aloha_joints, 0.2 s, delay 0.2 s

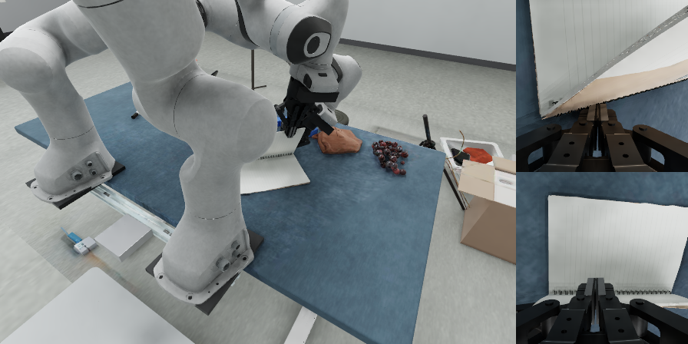R joints -3 -23 -4 -166 12 139 68, 318 -260 148, -5 17 -98, -78 62 14, 1. L joints -37 68 -18 -53 9 79 39, 394 -201 21, -51 41 -76, -51 56 65, 1. Camera -287 -534 545, 65 41 -64, 53 -85 1
[-0.649, 1.185, -0.313, -0.931, 0.160, 1.382, 0.680, 0.02, -0.051, -0.406, -0.069, -2.905, 0.203, 2.424, 1.192, 0.02]

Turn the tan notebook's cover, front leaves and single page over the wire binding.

[-0.571, 1.140, -0.330, -0.987, 0.124, 1.391, 0.750, 0.00, 0.041, -0.292, -0.009, -2.784, 0.291, 2.452, 1.261, 0.00]
